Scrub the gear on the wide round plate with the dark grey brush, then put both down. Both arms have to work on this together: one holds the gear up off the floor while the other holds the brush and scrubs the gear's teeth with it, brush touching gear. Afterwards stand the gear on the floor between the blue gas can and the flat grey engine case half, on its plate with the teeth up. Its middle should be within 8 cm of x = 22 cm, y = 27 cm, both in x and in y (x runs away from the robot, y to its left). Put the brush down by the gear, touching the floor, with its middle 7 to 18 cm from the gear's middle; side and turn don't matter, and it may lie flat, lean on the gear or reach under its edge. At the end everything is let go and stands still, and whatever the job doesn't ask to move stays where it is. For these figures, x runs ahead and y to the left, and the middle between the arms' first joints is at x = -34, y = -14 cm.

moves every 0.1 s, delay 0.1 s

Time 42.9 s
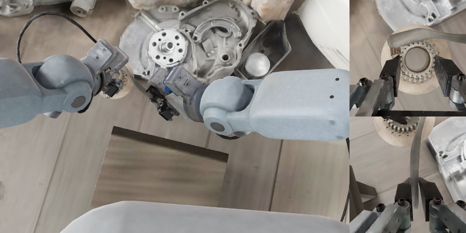C573 R487761341453582533557500582011e594645299 L467761354515591540572517433038e390637291

R503501495
R510503490
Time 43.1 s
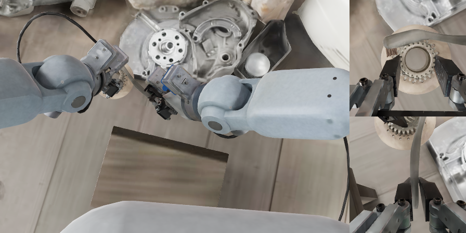C573 R487761341453582533557500582011e594645299 L467761354515591540572517433038e390637291

R514504487
R512504488
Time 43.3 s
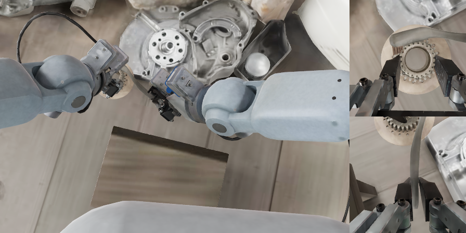C573 R490762340452582533557500582011e596645298 L467761354515591540572517433038e390637291

R508503490e510504493
R500501494e504505496
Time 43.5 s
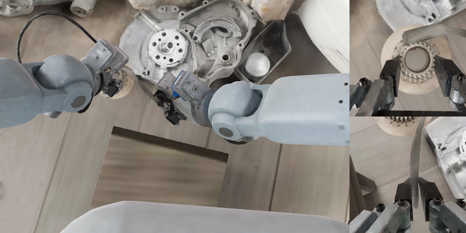C573 R492762339453582533557500582011e598645297 L467761354515591540572517433038e390637291

R493499497
R485496502
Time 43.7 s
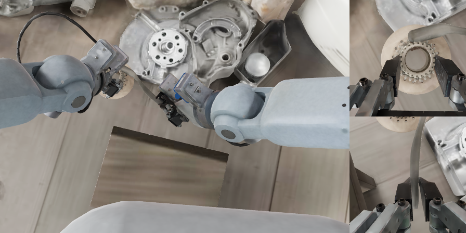C573 R492763338453582533557500582011e598646297 L467761354515591540572517433038e390637291

R481496505
R483497504
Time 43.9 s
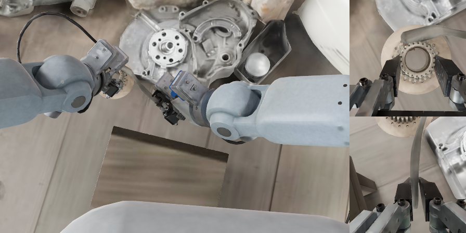C573 R490762339453582533557500582011e597646297 L467761354515591540572517433038e390637291

R487498503
R497500498
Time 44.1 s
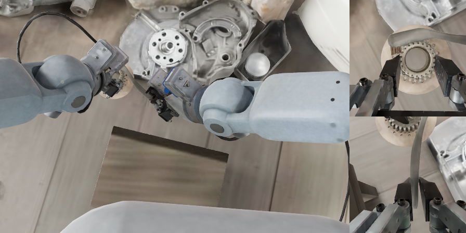C573 R487761341453582533557500582011e595647298 L467761354515591540572517433038e390637291

R503501494
R505501493
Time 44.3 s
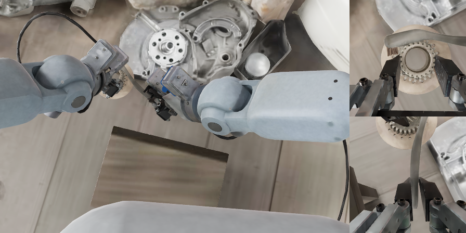C573 R487761341453582533557500582011e594647298 L467761354515591540572517433038e390637291

R506502492
R505502492
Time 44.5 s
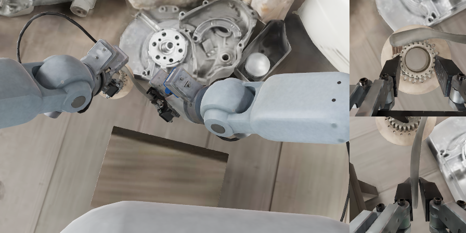C573 R488761340453582533557500582011e596646298 L467761354515591540572517433038e390637291

R506502492
R505502492e507504495
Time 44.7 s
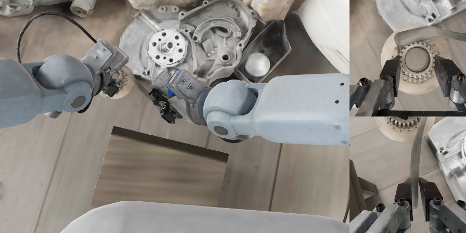C573 R489762339453582533557500582011e597646297 L467761354515591540572517433038e390637291

R504502492e506504495
R500501494
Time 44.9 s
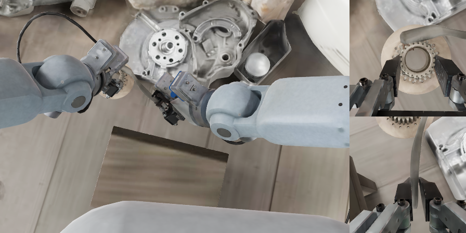C573 R491762338453582533557500582011e598647297 L467761354515591540572517433038e390637291

R498500496
R497499496
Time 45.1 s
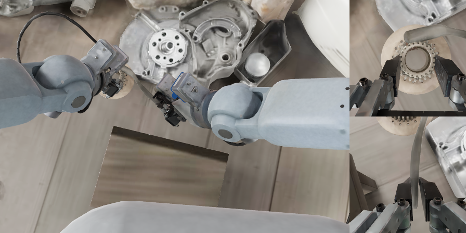C573 R491762338453582533557500582011e598647296 L467761354515591540572517433038e390637291

R497499496
R497499496
R497500496
R498500496
R498500496
R498500497
R498500497
R498500497
R499500498
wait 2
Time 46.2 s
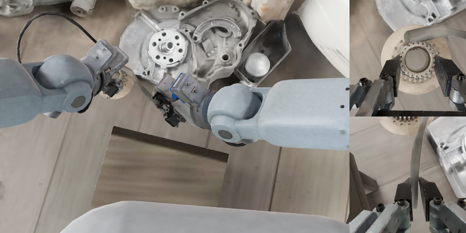C573 R491762338453582532557500582011e598647296 L467761354515591540572517433038e390637291

R493501506 L489504499
R486503514 L477508497500500499490
R480506520 L467512499499500498490
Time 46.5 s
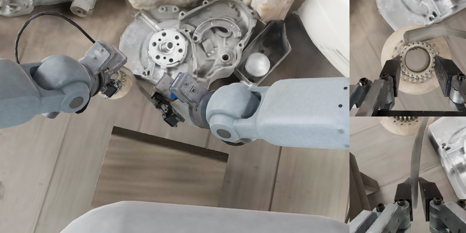C573 R489763338452582531556501583011e597648297 L465761354516590540572517433038e389637290

R480509524 L464516500497500497490
R484510525 L464517501497499498490
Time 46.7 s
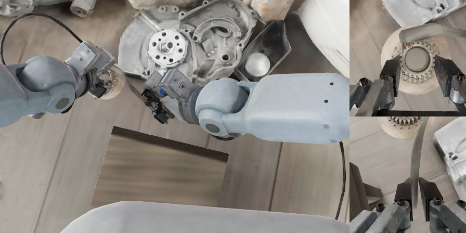C573 R483764340451582530555502584011e592649298 L459763354519590539572514432038e386636288

R486513524501501499491 L463518505497498498490
R486517523e479519498 L465520505497499497490
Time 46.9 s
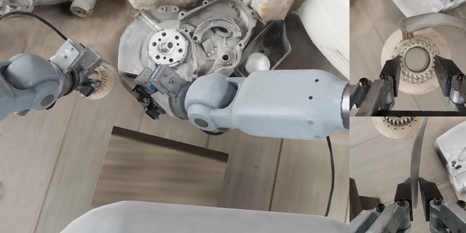C573 R479766343451582530554502584011e587652300 L453766355520590537573512432038e385635286

R488518522502500499491e480521495 L465519506498499498490
R489521519 L464521507497499498490
